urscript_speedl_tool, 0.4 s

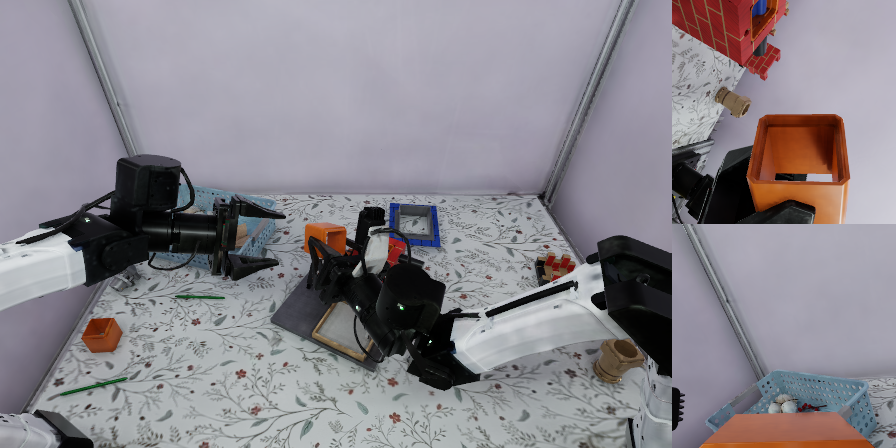R -17 421 455, -51 -12 85, 77 37 52, 48. L -99 402 447, 91 33 26, 17 -86 48, 72. Camera 678, 0 64 77, 100 1 0

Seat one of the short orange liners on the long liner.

speedl(in_tool([-0.040, 0.003, -0.002, 0.02, 0.03, 0.04]), a=5) # right
rq_move(161) # right
speedl(in_tool([0.000, -0.001, 0.001, 0.00, 0.00, 0.00]), a=5) # left
rq_move(57) # left
